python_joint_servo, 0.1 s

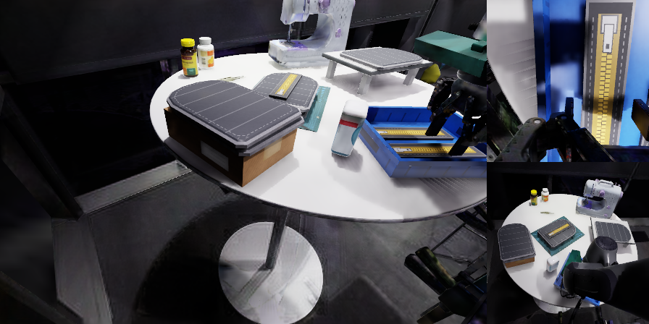R joints 2 -3 -2 -157 3 153 117, 390 -12 40, -1 -2 -100, 87 -50 0, 61. Camera 289 508 273, 64 -44 -63, -54 -84 4
arm.servo_j([0.030, -0.054, -0.043, -2.748, 0.057, 2.666, 2.051])
arm.gripper.move(0.061)

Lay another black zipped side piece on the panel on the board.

arm.servo_j([0.037, -0.002, -0.042, -2.744, 0.108, 2.729, 1.999])
arm.gripper.move(0.060)
